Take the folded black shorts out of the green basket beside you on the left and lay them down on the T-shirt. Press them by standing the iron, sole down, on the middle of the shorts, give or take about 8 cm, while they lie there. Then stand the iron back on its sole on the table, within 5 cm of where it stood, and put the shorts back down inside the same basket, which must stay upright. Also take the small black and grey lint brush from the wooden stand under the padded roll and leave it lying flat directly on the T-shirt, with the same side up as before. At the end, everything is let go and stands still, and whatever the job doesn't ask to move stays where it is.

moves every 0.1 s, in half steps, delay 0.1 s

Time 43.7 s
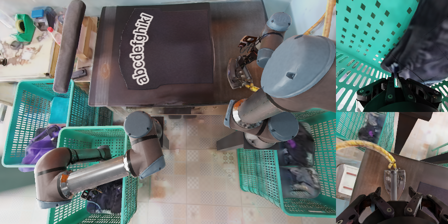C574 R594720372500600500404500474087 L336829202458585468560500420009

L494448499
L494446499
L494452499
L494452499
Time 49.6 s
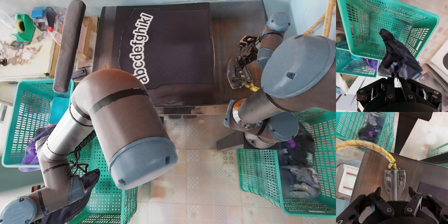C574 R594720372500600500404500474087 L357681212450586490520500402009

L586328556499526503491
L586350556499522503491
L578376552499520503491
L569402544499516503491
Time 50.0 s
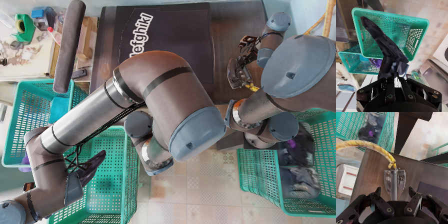C574 R594720372500600500404500474087 L367660219448586495509500400009

L550430534499512503491
L533456522501508502491
L519474511
L509486506
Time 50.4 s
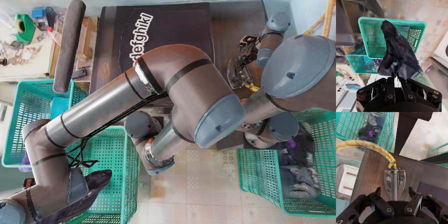C574 R594720372500600500404500474087 L374650223447585498504500400009

L504492502
L501496502
hold
hold
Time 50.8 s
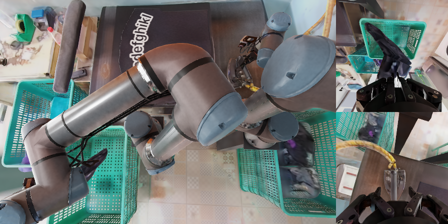C574 R594720372500600500404500474087 L375649224447585499503500400009

hold
L494500506
L482504521500508500491
L463506550501518502491
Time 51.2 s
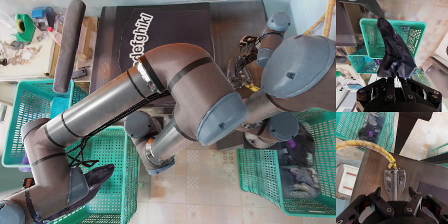C574 R594720372500600500404500474087 L375649224447585499503500400009

L441510586501530502491
L422516626502544503491
L408522668502556503491
L402526710503570505491
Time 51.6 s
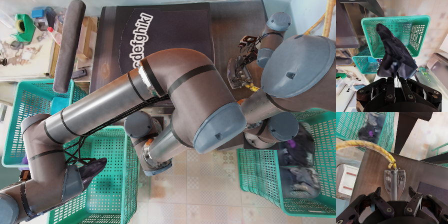C574 R594720372500600500404500474087 L369649233447584505492501400009

L404528750504580507491
L428524703503564505491
L441526730505570504491
L460528756505578504491
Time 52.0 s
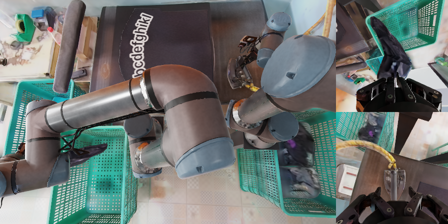C574 R594720372500600500404500474087 L357652258449583522464502407009

L475522709505564504491
L492524746505574504491
L519526773508582505491
L522522723507568503491
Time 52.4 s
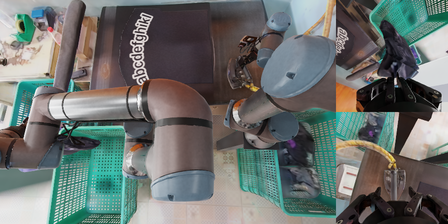C574 R594720372500600500404500474087 L353654286456582537438502421009

L548526752507578503491
L580528769507584503491
L572522715506568501491
L603524734507576503491
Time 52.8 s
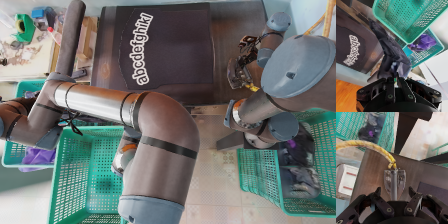C574 R594720372500600500404500474087 L358657316469580552417503445009

L632524738508582502491
L614520688506566501491
L643522696507574500491
L667524690507578500491
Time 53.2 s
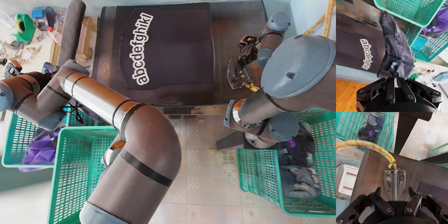C574 R594720372500600500404500474087 L371659343486578561404504473009

L693524690509584499491
L658520646507566500491
L667518630507564500491
L668518613506562498491
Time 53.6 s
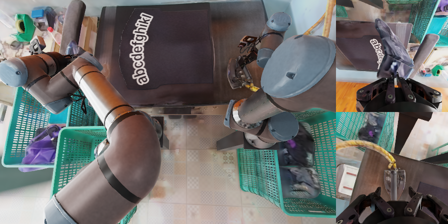C574 R594720372500600500404500474087 L390661364506576565400504505009

L672518601506560498491
L665516586506556498491
L642514566504548500491
L607512545504536500491
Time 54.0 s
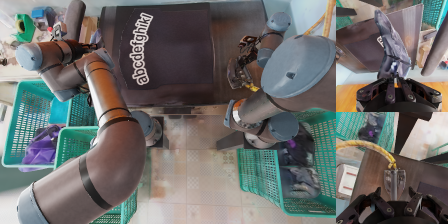C574 R594720372500600500404500474087 L410663377522574563404504529009

L572508527502524499491
L543506515502514499491
L523504506500508500491
L511504502
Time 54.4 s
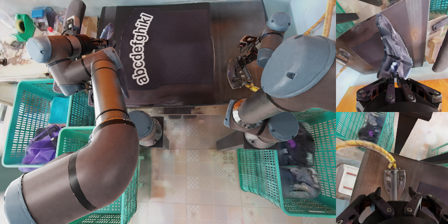C574 R594720372500600500404500474087 L420664381530573561408504540009

L506504501
L504504500
L503504501
L502504499
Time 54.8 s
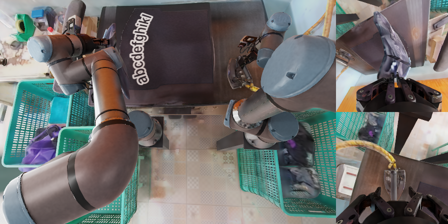C574 R594720372500600500404500474087 L421664382530573561409503541009

hold
hold
hold
hold
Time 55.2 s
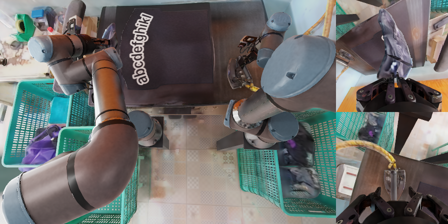C574 R594720372500600500404500474087 L421664381530573561409504541009

L504502507
L519514526498500501491
L542530554496500500491
L574546586492502503491
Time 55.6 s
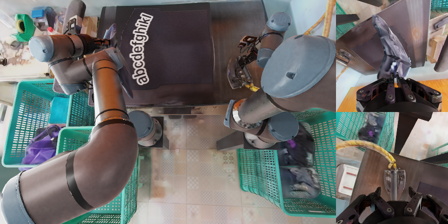C574 R594720372500600500404500474087 L422665382530574560409504541009

L610562612493502504491
L649572632493502504491
L684578638
L715578635499500503491
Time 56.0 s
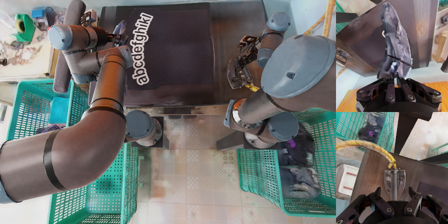C574 R594720372500600500404500474087 L433672395530576558409504542009

L675558599
L687554584504498500491
L691548567505498497491
L695544555508498495491
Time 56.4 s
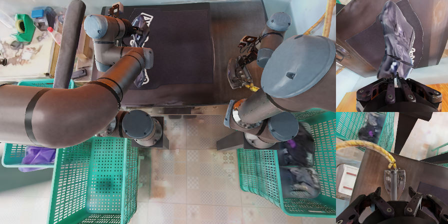C574 R594720372500600500404500474087 L456680408529576558409503542009

L682538542508498495491
L644528528507498493491
L598516515504498495491
L558508508
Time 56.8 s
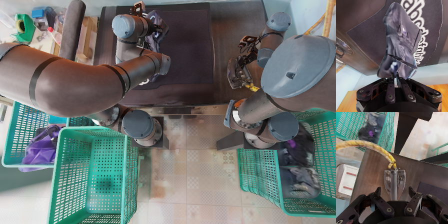C574 R594720372500600500404500474087 L477685414530574560409503541009

L530504502
L514502500
L507500500
hold
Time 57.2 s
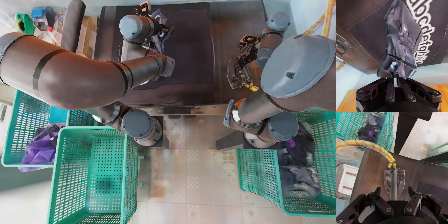C574 R594720372500600500404500474087 L482686415530573561409504541009

hold
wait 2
L504504507
L522520524498500501491
L551544546495500503491
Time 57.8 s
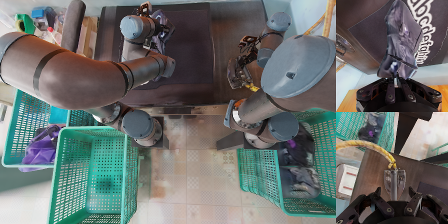C574 R594720372500600500404500474087 L483686415530573561409504541009

L583574570490500506491
L615610590485500507491
L640646600483500511491
L659678600483500511491
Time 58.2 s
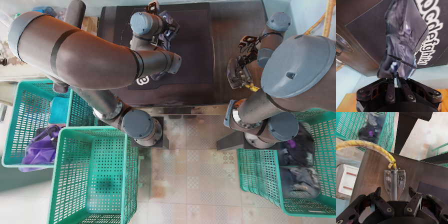C574 R594720372500600500404500474087 L491694422529576558409504540009

L627646575487500509491
L630662566488500510491
L627672554488500510491
L625680543488500510491
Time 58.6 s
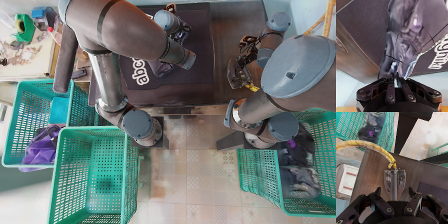C574 R594720372500600500404500474087 L508713433526581553408503540009

L614674533489500509491
L588640522491500508491
L558598513494500506491
L532558506
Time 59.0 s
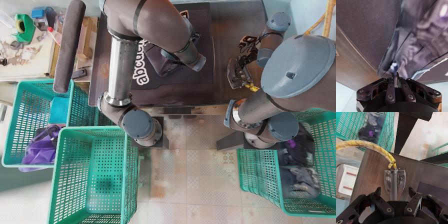C574 R594720372500600500404500474087 L522732437522584549408501540009

L517532504
L508514502
L504506502
hold
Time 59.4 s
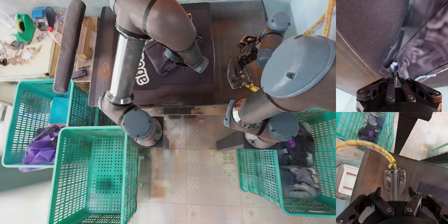C574 R594720372500600500404500474087 L525738437521585548408500540009

hold
L501506502
L503512501
L504518502
L504520502
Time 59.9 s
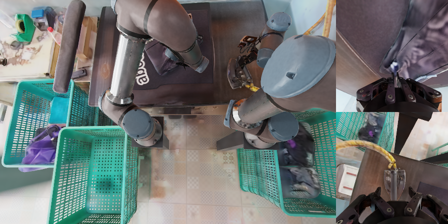C574 R594720372500600500404500474087 L525739438521585548408500540009

L505522504500500500535
L507522503500500500535
L504516502500500500535
L504510502500500500535
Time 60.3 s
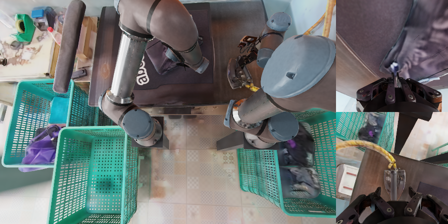C574 R594720372500600500404500474087 L526741438521585548408500540013

L501506502500500500527
L500502500500500500512
L498492494
L494480487
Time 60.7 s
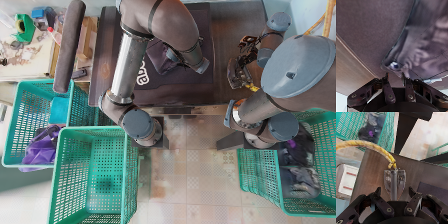C574 R594720372500600500404500474087 L526742438521585548408500540044

L491470482
L491466482
L490464480
L490462478
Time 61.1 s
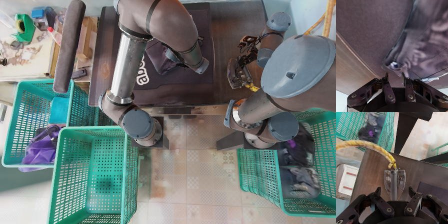C574 R594720372500600500404500474087 L525740437521585548408500540044

L489460476
L491464479
L493474485
L495482492
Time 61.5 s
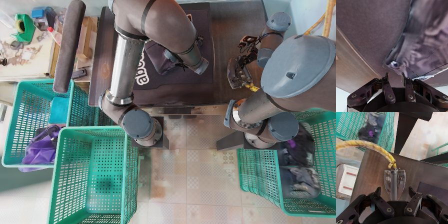C574 R594720372500600500404500474087 L524736434521585548408500540044

L497490495
L498494497
L498496497
L498496497
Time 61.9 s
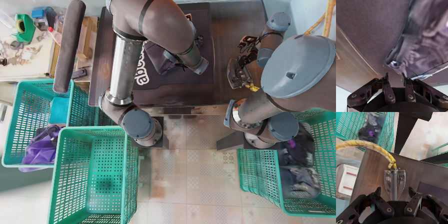C574 R594720372500600500404500474087 L524734434521585548408500540044

L499496498
hold
hold
hold
hold
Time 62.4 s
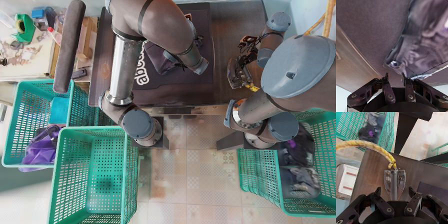C574 R594720372500600500404500474087 L524734433521585548408500540044

L485494503
L442476509
L377450515498500501500
L300420514497500502500
L231392504495500503500
L273408499
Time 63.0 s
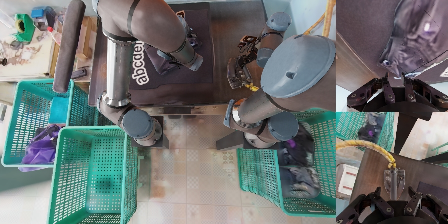C574 R594720372500600500404500474087 L512728435521585548408500540044

L241396474
L309424473
L274410448
L252402422501500497500
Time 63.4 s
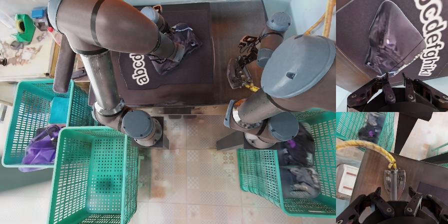C574 R594720372500600500404500474087 L483717434520586546408500540044

L297420428
L288414408
L304420395503500498500
L321426392506500498500
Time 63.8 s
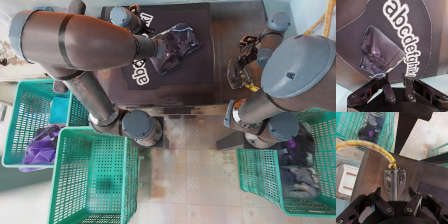C574 R594720372500600500404500474087 L456706425521586546408500540044

L356440405
L403460431
L444476457
L470488476
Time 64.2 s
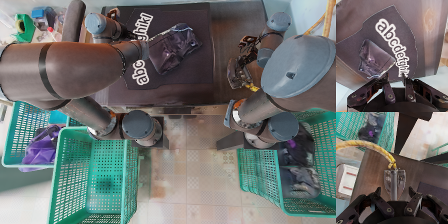C574 R594720372500600500404500474087 L438698414521585548408500540044

L485494488
L492498495
L496500498
hold
